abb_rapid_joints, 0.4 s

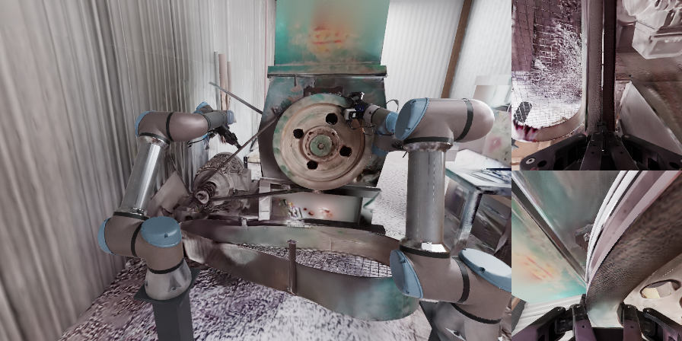R joints 90 -67 88 -217 -53 -62, 709 -152 1078, 76 61 22, -3 38 -93, 44. L joints 90 -50 51 -98 -132 89, 784 398 808, 7 -68 -73, 100 1 9, 0. Camera -612 29 1160, 93 18 -33, 19 -98 0
T_ROB_R: MoveAbsJ [90.3,-66.6,88.1,-217.0,-53.2,-61.6], vmax, fine, tool0;
T_ROB_R: g_MoveTo 43.9;
T_ROB_L: MoveAbsJ [89.6,-50.2,51.5,-97.6,-132.2,88.9], vmax, fine, tool0;
T_ROB_L: g_MoveTo 0.0;

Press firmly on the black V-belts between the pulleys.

T_ROB_R: g_MoveTo 4.0;
T_ROB_L: MoveAbsJ [89.3,-49.8,51.7,-97.3,-132.1,88.9], vmax, fine, tool0;
T_ROB_L: g_MoveTo 0.3;
